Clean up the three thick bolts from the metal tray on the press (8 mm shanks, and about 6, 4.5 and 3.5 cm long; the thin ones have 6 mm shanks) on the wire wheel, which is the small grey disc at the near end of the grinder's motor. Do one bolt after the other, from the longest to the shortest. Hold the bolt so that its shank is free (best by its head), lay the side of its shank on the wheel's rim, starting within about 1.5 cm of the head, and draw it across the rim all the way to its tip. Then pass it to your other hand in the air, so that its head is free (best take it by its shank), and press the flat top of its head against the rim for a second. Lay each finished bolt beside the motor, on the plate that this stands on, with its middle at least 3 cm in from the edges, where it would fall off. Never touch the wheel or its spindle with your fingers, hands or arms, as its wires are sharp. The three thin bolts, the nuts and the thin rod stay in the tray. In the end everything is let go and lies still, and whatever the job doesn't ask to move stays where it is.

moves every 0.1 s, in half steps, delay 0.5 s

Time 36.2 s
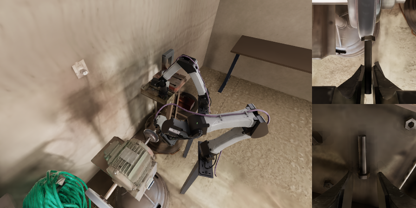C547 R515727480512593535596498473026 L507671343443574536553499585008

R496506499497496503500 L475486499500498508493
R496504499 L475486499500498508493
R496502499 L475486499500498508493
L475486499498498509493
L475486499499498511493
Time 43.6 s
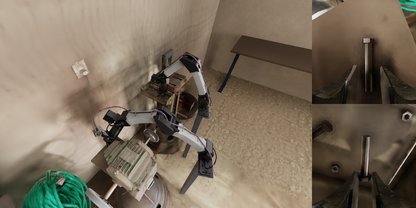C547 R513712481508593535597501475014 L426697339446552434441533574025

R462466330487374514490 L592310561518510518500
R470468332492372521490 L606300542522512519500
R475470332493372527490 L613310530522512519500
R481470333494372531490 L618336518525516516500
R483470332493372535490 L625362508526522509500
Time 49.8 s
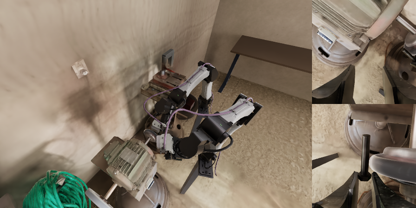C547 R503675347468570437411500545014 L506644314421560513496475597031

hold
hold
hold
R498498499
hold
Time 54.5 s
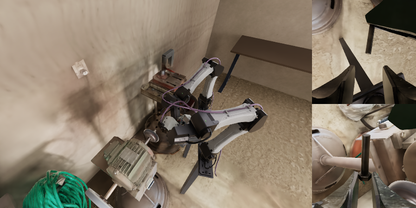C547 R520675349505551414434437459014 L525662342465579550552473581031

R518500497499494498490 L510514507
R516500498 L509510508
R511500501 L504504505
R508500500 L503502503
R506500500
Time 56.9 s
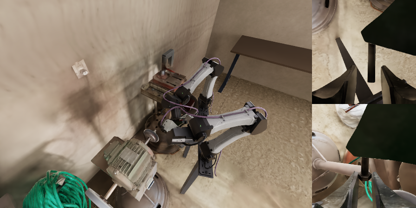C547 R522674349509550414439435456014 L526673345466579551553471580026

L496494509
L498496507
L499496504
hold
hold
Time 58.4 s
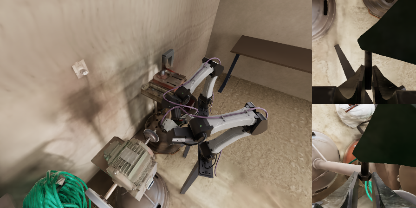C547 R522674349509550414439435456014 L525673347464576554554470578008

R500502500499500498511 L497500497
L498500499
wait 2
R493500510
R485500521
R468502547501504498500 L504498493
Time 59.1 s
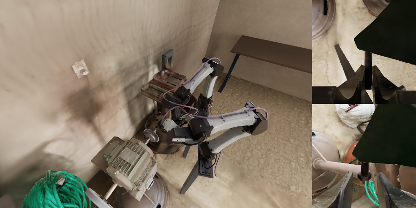C547 R522674349510550414439435456026 L525673347464576554555470578008

R450500571503508497500 L509496489
R422506599507526490500 L504488476493498506494
R408510614512540484500 L499482467489496512494
R394518632518556474500 L480476468485496519494
R386528647522568467500 L463476473480496524493
R389538665524578460500 L452480478479494527493
R398548679525584455500 L437480476478492531493
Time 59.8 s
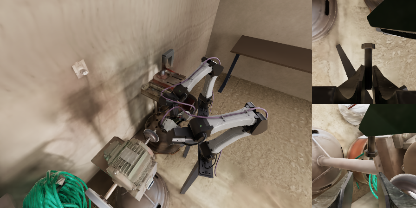C547 R517675359506551414434438458026 L524673346463576553554472579008

R417548690524586454500 L429482485479492529493
R430546697522586452500 L428486489482490526493
R450544704517588451500 L437494497488490518493
R464544708515590452500 L444500500493490512493
R487542710513590451500 L456504500498492507493
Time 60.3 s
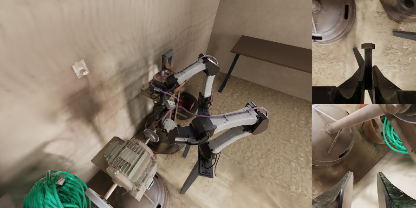C547 R496678388481559421413452486026 L519670341452576544555487582008

R500540710511590451500 L467506501499492504493
R520538708509592452500 L477504498499494504493
R537538708507594450500 L485502498
R556542702505594451500 L489502497
R568544699503592451500 L493504496
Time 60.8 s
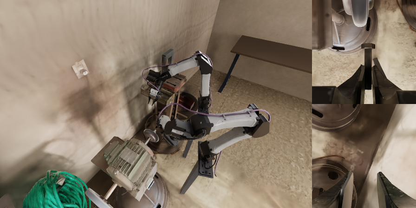C547 R486683427459572443409474533026 L510669342444574537555499584008

R570574671502580458500 L493504498
R565602646502570462500 L493504498
R550624602502550472500 L495506497
R537638572502536479500 L498506499
R523628550505522488500 L499504498
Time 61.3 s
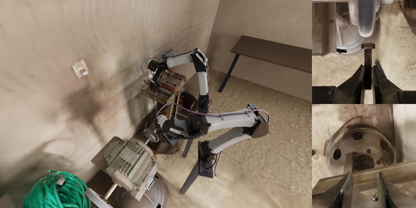C547 R491688467454583470438493578026 L508669342443574536553500585008

R510612543507516494500
R503586541510514497500
R501570539510512499500
R502558535508512498500
R505554532507510496500
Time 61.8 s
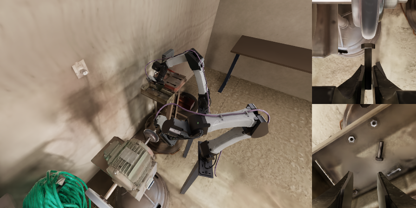C547 R502708484462590480463505593026 L507669342442573536552500585008

R508546529505510494500
R511538524504510493500
R514532521504508493500
R514530519504508493500
R516530518504508493500
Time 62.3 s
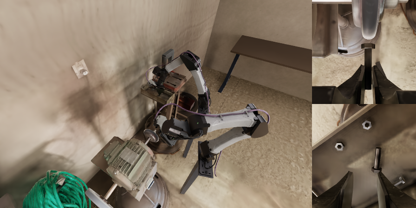C547 R501718486459590483465502594026 L507670342442573536552500585008

R515530516502508491500
R515526515502508491500
R509516510503506495500
R502502506
R497496503
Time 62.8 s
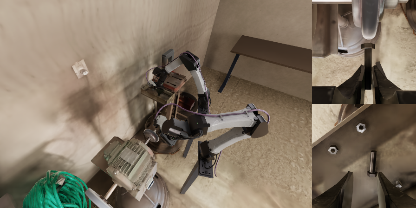C547 R501720488459590484466501594026 L507670342442573536552500585008

R498496501
R499496498
R499496498
R499496498
R498494499
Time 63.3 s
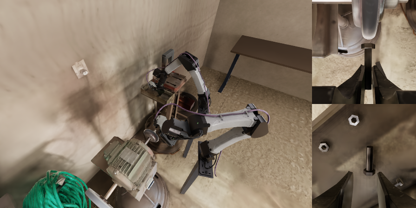C547 R503723490461591487469501595026 L507670342442573536552500585008

R498494499
R498494499
R498496499
R501502504501500496500 L495504504501498502493
R505510509503500489500 L488506508503498503493
R508518512503500489500 L483506507
R504526513503500489500 L479500508502496506493
R505530509501500489500 L477494507
R504528505500498492500 L476490505
R500522506500498494500 L478490502
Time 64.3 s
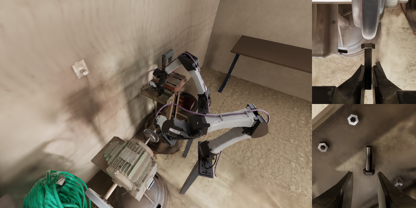C547 R503723490462592488470500595026 L507670342442573536552500585008

R495518506 L476484503
R495516506 L476480503
R493512506 L476476503500500508493
R494510508 L474470503501500510493
R493510506 L474468503501500512493
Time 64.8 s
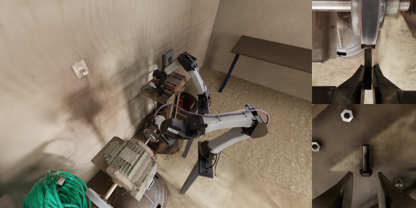C547 R505727491465593489471501596026 L505671343442573536552499586008

R494510508 L474468503501500512493
R493510506 L474468503502500514493
R497508505 L474470503502500514493
R501504502 L476474503500500515493
L476478503499500513493
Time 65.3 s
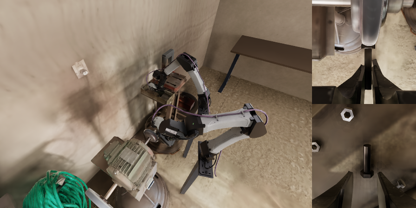C547 R505728491466593489471501596026 L505673343445575535551497586008

L478482502499502513493
L478482502499502513493
L478484502501502512493
L478484502501502512493
L478484502501502512493
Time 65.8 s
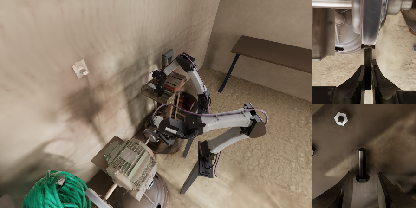C547 R504729492466594489471501596026 L505671343444575535550497586008

L478484502501502512493
L478484502499502513493
L478484502501502512493
L478484502501502512493
L478484502501502512493
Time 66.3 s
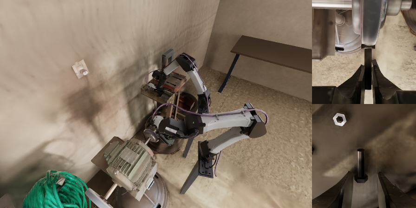C547 R504729492467594489470500595026 L505671343444575535550497586008

L478484502501502512493
L478484502501502512493
L489478497501502512493
R502500499 L497474490501502512493
L510448485499494513493
L524424483499490513493
L507400502499470511493
L495402520501448502493
R502500499500500500474 L453448540502426491493
R502500499500500500474 L416490541501408487493
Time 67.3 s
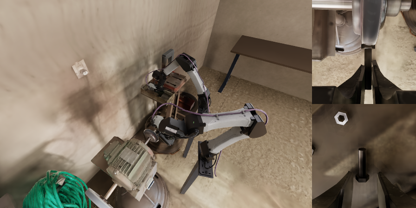C547 R504729492467594489470501595026 L504669343442573535550499587008

R502500499500500500486 L380532524499394488493
R500500500500500500486 L358544512494386495493
R500500500500500500486 L355550494493386506493
L355544488494388516493
L366568470492394517493
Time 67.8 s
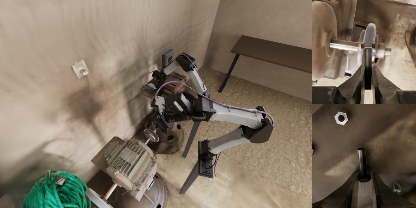C547 R504729492467594489470501595015 L493643355424560525533503594008

L378598460489400513493
L396622449488406510493
L405630444486412508493
L425628428485424504493
L444626412483434499493
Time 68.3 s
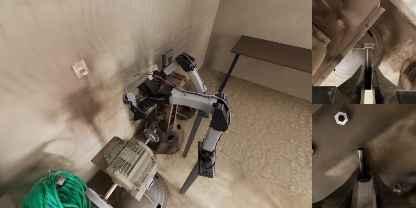C547 R504729492467594489470501595015 L459654365423561480475501597008

L472614387481450491493
L487600377480464487493
L509588393479478483493
L514582419481486485493
L526584445480490481493
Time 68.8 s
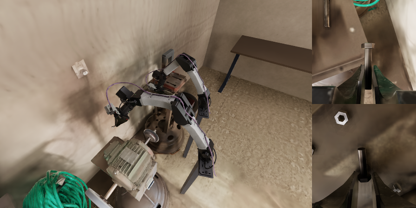C547 R504729492467594489470501595015 L433677367433555450436492576008

L533584455479494479493
L538578460479494477493
L542574459478494475493
L541562461478494475493
L542558459478494475493
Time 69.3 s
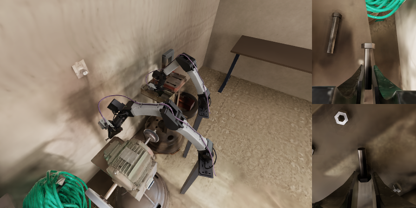C547 R504729492467594489470501595015 L425688354438553442427488567008

L544558458478494473493
L546556458477494471493
L546556458477494471493
L547556460477494471493
L545552462480494473493
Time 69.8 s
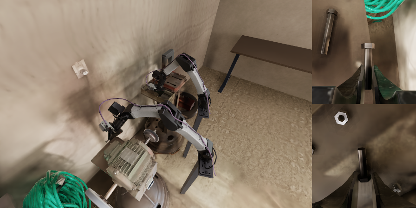C547 R504729492467594489470501595014 L424691355437552442427486567008

L539538468483496478493
L529518477489498482493
L518504484493498490493
L513502488496498493493
L509500493
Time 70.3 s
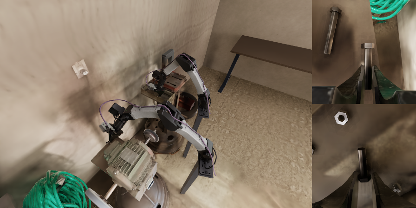C547 R504729492467594489470501595014 L427696353440552439426493567008

L505500496
L503500497
L503500497
hold
hold
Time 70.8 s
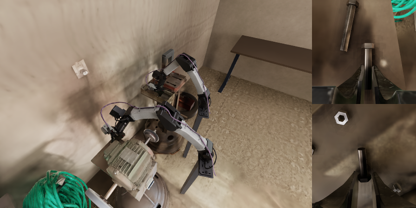C547 R504729492467594489470501595014 L429698350444552435425501566008

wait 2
R500488500 L502500499501500498519
R500474500 L502500499502500499519
R500444500 L500500500502500499516
R500412500 L492502509506502505500
R496362499 L491490513506502505500
R485318504505500509490 L494480514506502505500
R467306466506494513490 L501452525506502505500
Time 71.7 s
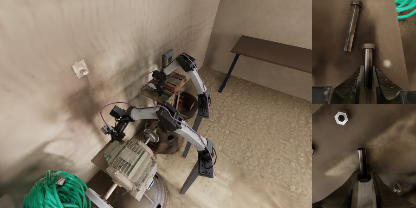C547 R504729492467594489470501595014 L431698349446552433424504565025

R460320418504488513490 L506426536506502505500
R453366358501480510490 L523392558507504509500
R447404322499478511490 L534362575510506512500
R453426314498480513490 L561332574513514515500
R466438316496482516490 L577304565516522518500
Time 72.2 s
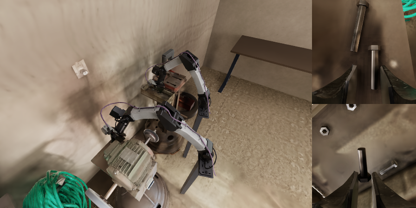C547 R503710492467594489470500595014 L432698349447552433424506565025

R480442323495486518490 L591290542518526520500
R483442324494486523490 L593296525518528518500
R490440322491486527490 L598326509518538512500
R494440321490484530490 L605354497516544506500
R509440321485484529490 L612386470518554503505
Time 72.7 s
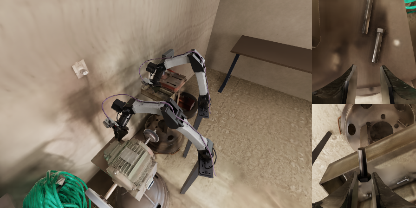C547 R493693458465592481449498586014 L441682356447556436428509568025

R519440322482484530490 L607396453523562508505
R537442325479484527490 L603420425526566511505
R548442328475484528490 L589430420528568517500
R560440333472484525490 L583452428524570520500
R570440338469484523490 L578470440523574521500
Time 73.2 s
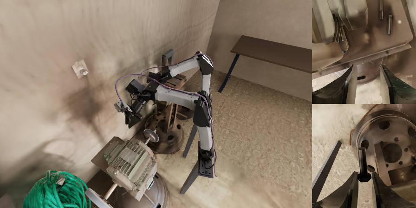C547 R496687419464589471433498575014 L464649353435560454442499581027

R550442342469486521490 L568482453517570522500
R529446342470490519490 L558486464514568525500
R487454354474496518490 L545486483509564524500
R456460363477502515490 L537486491507558523500
R430462381479508514490 L521482508503550524500
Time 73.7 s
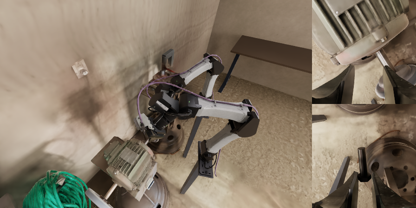C547 R512683385466583455420500559014 L492644325430569481462486591031

R429460398482508516490 L510480514498544523500
R439458420482508516490 L498476523496536522500
R447460432483506513490 L490470522494528523500
R455462444485506513490 L483470521493522521500
R458464450485506513490 L482472516493516521500
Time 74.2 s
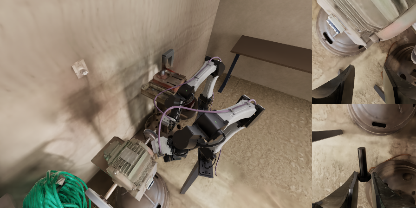C547 R516681359469578446414502551014 L506647311427568501479475595031

R470466461486504510490 L483472513495514518500
R475466465486504510490 L482472511495512518500
R479466469486504510490 L484474509494510516500
R479466471486504510490 L485476504494506514500
R480466473486504510490 L487482498493504512500
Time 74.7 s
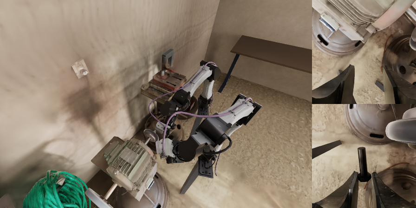C547 R510681351467577445415501552014 L508647312426566510489474596031

R480466473486504510490 L488490495496502507500
R480468474488504510490 L493496496
R484476480492502509490 L497500497
R490486488495502506490
R495498497
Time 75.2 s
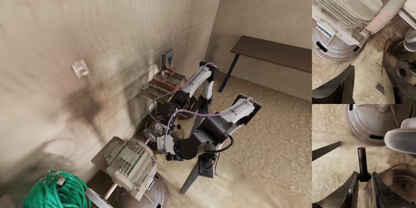C547 R509680350467576445415501553014 L507644314422562512495474597031

hold
R501506502
R503506503
R503506503
R503504503
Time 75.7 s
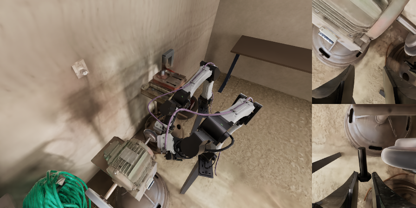C547 R507676346463572441416500554014 L506644314421560512496476597031

R503504503
R503504503
R503504503
R503504503
R499504504
R493504506
R486504508499502498490
R476504511502504499490
R476502509
R472496512
R474488512
R476486511
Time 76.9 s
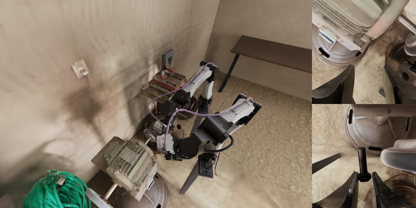C547 R507676346463572441416500554014 L506644313421560512496475597031

R483488507
R487492506
R489492505
R489492505
R489490505
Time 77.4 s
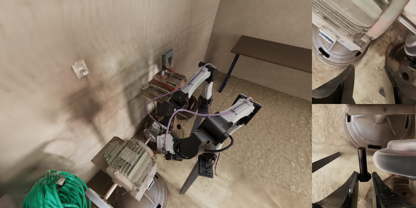C547 R504678347462572442417500556014 L506644313421560512496475597031

R489490505
R493492506
R499498504
R501502504
hold
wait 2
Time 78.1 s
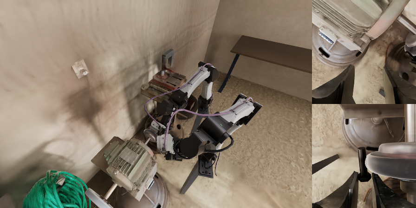C547 R502677347461572442417500556014 L506644313421560512496475597031

hold
hold
R499500502
R497500503
R496502507
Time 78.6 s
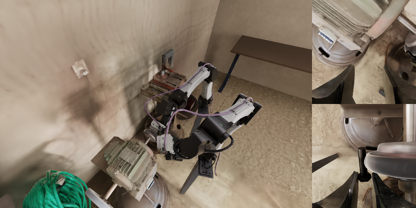C547 R502677348462572442416500555014 L506644314421560512496475597031

R495504512
R495506518
R495508526
R500510529
R504512534
R504510536501506504490
R504500534500506506490
R502486529496504509490
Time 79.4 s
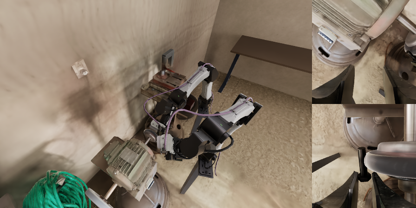C547 R503677348464572440415502553014 L506644314421560512496475597031

R504474520495502512490
R517464516494500514490
R529462515492498515490
R543460511491478526490
R548458501486460537490
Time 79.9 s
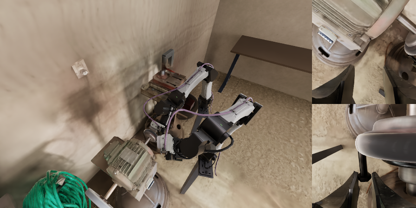C547 R504683354466576444417504555014 L506644314421560512496475597031

R545458483483440549490 L510506512499508496500
R541458468478426554490 L520514526498518492500
R535458455476416561490 L540530553498538484500
R536458452476412563490 L558540579498556478500
R535454455475410564490 L573548602499570473500
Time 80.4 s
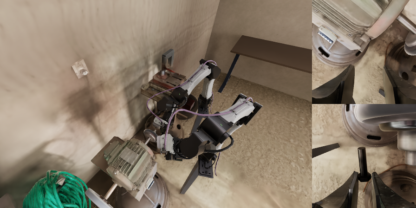C547 R509681359465574442414499551014 L506644314421560512496475597031

R536450458473410564490 L584552611501578468500
R539450462472414562490 L582556612501576468500
R544456464475416559490 L581562608503570468500
R545462468477426550490 L563566590505554474500
R544470473481436543490 L548568572504536476500
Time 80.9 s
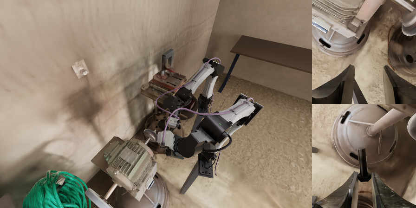C547 R515681355479561424403477508014 L512649321432569525514479597031

R538480481486452531490 L528552546502518485500
R533488484490462522490 L515540529502508491500
R528492490493474510490 L503522512
R523496491495482504490 L499514504
R519494494496488499490 L501508504
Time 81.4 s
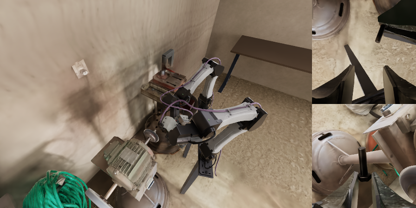C547 R519675350499549413420447472014 L523659340460578549550474582031

R517494495496492499490 L505510503
R517494495495492497490 L505510503
R517494495495494497490 L507510504
R515496496497494497490 L505508503
R512498497 L502504501
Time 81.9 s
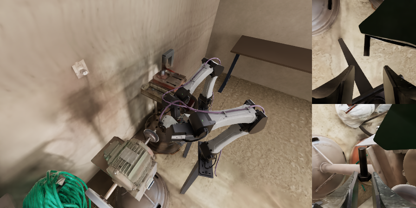C547 R521675349506546412430438463014 L524663344465579551554472580031

R510498499
R506500500
R506500500
hold
hold
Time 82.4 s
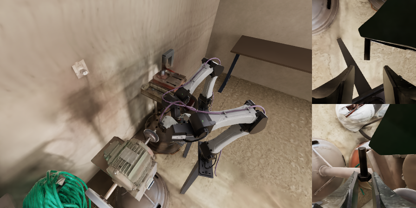C547 R522674348508545411431438462014 L525664344465579551552472580031

hold
L501506502
L500512506
L499526511
L496536514500502500500
L493534512500502500495
L490528509499502502495
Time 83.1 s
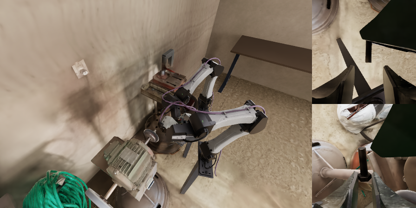C547 R522674348509545411430439462014 L525665344465579551552471580031

L487518506499500502494
L489514505
L490506503
L494502500
L496498499
